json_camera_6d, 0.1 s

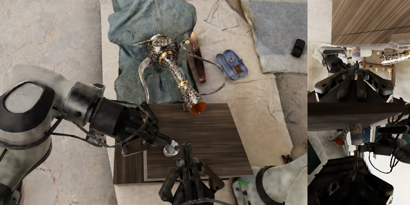R 63 95 433, -15 -99 5, -97 13 -19, 7. L 27 86 500, 92 38 9, 32 -85 42, 6. Camera 885, 9 -37 -92
{"right": {"position": [0.063, 0.095, 0.433], "rotation": [-0.185, 0.078, 0.980, -0.972, 0.133, -0.194], "gripper": 0.007}, "left": {"position": [0.027, 0.086, 0.500], "rotation": [-0.238, 0.356, 0.904, 0.315, -0.852, 0.418], "gripper": 0.006}}

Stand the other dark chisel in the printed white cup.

{"right": {"position": [0.057, 0.094, 0.444], "rotation": [-0.177, 0.079, 0.981, -0.972, 0.140, -0.187], "gripper": 0.000}, "left": {"position": [0.027, 0.086, 0.501], "rotation": [-0.239, 0.356, 0.904, 0.315, -0.852, 0.419], "gripper": 0.000}}
